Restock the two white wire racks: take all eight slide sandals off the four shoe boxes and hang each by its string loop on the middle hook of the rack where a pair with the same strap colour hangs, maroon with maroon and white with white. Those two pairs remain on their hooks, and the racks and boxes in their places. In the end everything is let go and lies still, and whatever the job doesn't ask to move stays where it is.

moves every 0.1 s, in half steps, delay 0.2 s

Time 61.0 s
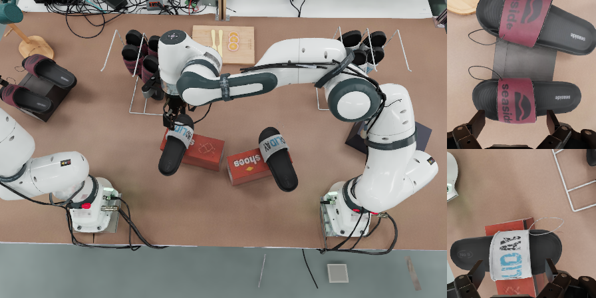C571 R458723351489596475535527590085e582646341 L273733395526596496593473474089e344621331

R508496496
R507496500 L497496498
R509496501 L498494496
R509496501 L499494494
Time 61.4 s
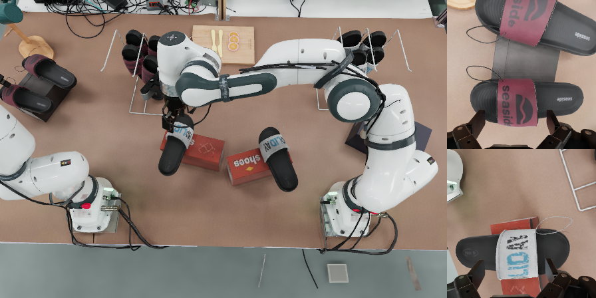C571 R458723349489596473534529589085e582645341 L273735396527596493593472476089e343623333

R509496501 L500496493
R509498501 L500498493
R506500502 L500498493
L501498496
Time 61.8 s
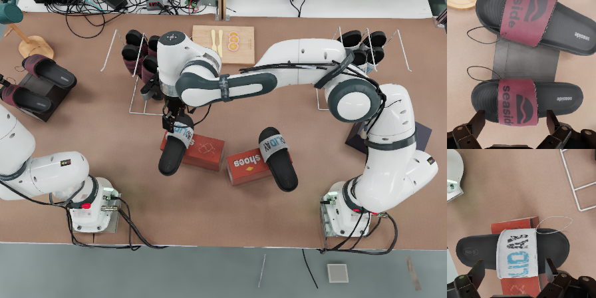C571 R458723349490596473534529590085e582645341 L272735396527596493593472476089e343623333

L502498497
L504498498
L504498498
L504498498
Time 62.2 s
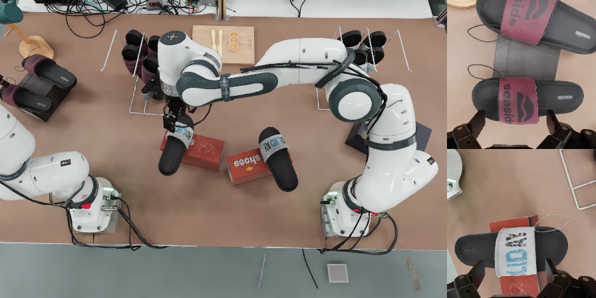C571 R459723349490596473534528590085e583645341 L272735395526596492593472476089e343623333

L504498498
L504498498
L504498498
L504498498
R497516493 L510514500
R495532489499504502500 L513528502
R495532489 L513528502
R492526494 L508522506
R490516500 L503516510
R488508504500506503500 L499510512
R488506504500506503500 L498510510
